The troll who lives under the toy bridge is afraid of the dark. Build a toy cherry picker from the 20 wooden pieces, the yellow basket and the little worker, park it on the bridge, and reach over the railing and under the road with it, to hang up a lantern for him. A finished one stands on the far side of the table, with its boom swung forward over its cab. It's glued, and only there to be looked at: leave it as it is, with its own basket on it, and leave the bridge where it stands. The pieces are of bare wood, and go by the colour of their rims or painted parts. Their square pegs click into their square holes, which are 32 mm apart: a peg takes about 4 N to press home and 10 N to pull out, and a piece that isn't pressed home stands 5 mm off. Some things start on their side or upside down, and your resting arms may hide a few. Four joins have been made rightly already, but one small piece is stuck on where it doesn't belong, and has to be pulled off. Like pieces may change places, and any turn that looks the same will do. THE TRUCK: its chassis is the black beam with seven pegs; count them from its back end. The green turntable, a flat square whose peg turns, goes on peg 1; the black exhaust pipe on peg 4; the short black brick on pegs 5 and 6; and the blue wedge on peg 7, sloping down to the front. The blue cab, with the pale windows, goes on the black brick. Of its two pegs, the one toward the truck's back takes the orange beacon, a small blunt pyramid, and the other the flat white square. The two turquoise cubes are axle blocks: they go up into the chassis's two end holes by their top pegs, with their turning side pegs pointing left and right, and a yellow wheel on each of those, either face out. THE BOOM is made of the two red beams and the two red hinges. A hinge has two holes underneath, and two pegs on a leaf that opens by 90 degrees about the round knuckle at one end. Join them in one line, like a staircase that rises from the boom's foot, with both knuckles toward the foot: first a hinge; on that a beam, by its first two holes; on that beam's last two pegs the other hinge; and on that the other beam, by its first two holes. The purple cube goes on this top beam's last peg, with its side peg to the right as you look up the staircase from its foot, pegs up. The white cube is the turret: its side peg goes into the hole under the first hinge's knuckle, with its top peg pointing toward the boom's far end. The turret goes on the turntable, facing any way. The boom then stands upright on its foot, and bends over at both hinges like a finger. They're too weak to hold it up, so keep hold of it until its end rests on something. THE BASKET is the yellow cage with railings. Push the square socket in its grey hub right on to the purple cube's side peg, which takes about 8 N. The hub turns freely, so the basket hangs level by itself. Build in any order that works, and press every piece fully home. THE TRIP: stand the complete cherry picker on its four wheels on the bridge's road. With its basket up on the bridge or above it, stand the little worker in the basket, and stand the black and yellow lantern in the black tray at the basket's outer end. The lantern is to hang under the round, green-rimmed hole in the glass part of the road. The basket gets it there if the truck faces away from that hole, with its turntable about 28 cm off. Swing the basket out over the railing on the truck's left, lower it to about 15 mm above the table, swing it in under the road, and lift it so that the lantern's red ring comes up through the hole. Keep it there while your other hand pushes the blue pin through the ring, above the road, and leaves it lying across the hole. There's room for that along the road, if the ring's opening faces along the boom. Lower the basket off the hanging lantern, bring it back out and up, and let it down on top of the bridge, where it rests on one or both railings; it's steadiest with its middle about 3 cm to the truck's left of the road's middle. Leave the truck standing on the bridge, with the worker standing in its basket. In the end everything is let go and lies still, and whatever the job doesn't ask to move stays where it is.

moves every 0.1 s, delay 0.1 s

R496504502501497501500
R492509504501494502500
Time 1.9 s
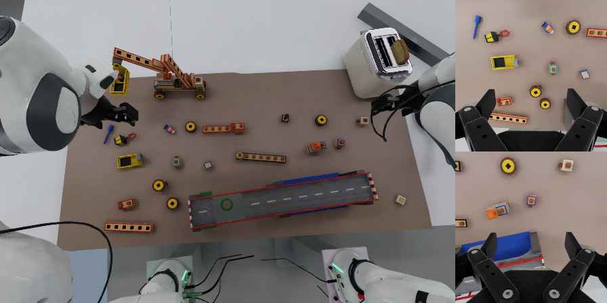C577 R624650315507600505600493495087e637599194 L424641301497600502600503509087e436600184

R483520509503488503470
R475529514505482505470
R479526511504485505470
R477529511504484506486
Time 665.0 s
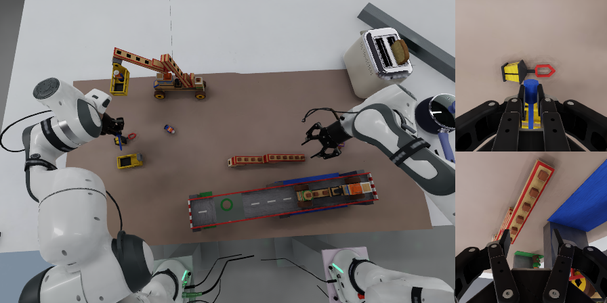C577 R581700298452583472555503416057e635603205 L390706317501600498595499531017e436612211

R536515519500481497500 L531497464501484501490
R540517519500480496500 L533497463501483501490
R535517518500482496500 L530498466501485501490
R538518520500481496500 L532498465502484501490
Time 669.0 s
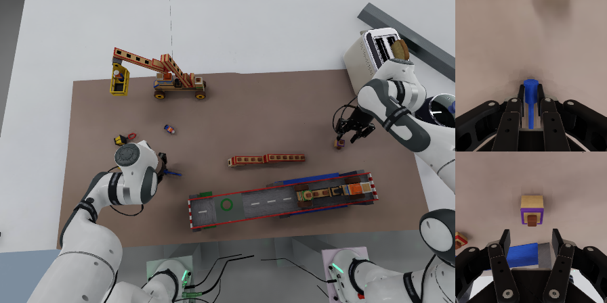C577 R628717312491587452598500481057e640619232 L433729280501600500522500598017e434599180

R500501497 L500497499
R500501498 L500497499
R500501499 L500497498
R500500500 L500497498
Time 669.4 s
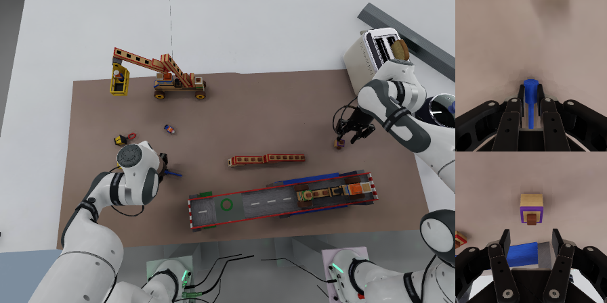C577 R629717311491587451598500481057e640619231 L433729280500600500523500597017e434599180

L500497498
L501497498
L500497498
L500498499
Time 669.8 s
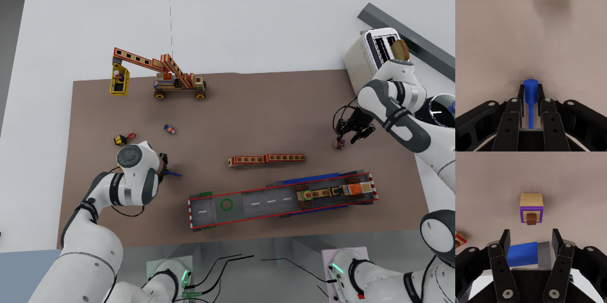C577 R629717311491587451598500481057e640619231 L433729280500600500523500597017e433599180

hold
hold
hold
L499500500499500500516
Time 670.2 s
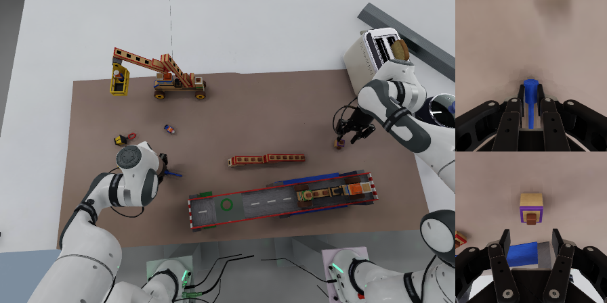C577 R629717311491587451598500481057e640619231 L434729280500600501523499597017e433599179

L499500500499500500516
L499500500499500500516
L499500500499500500509
hold
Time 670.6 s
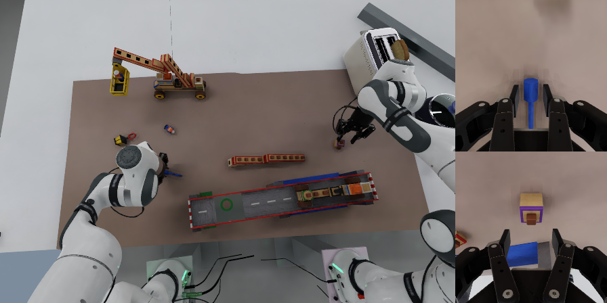C577 R629717311491587451598500481057e640619231 L434729280500600501523499597033e433599179

hold
hold
hold
hold
hold
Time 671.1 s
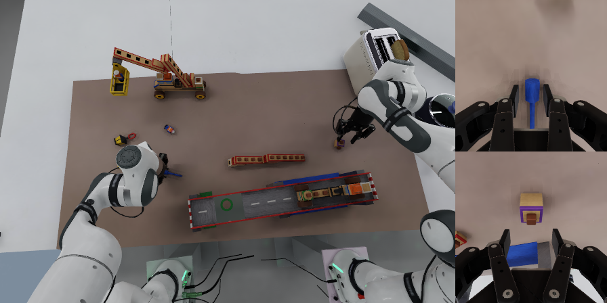C577 R629717311491587451598500481057e640619231 L433729279500600500523500597034e433599179

L499500502
hold
hold
hold
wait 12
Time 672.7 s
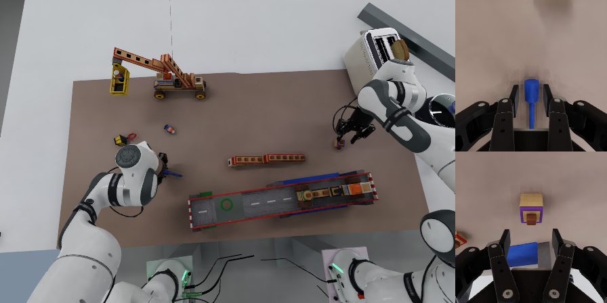C577 R629717311491587451598500481057e640619231 L433728279500600500523500597034e433599179

hold
hold
hold
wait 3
R500504500
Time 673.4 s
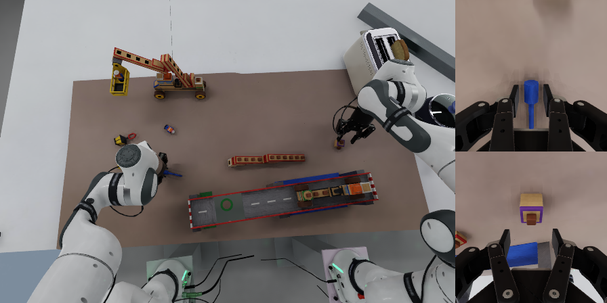C577 R629717311491587451598500481057e640619231 L433729280500600500523500597034e433599179

R500508500
R500514499
R500518499
R500519499
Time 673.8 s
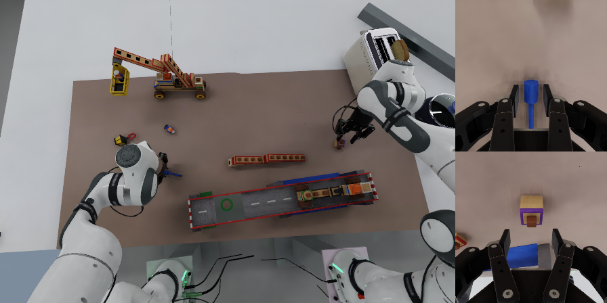C577 R629718311491587452598500481057e640619231 L433729280500600500523500597034e433599179

R500517499
R500515500
R500514501
R500514501
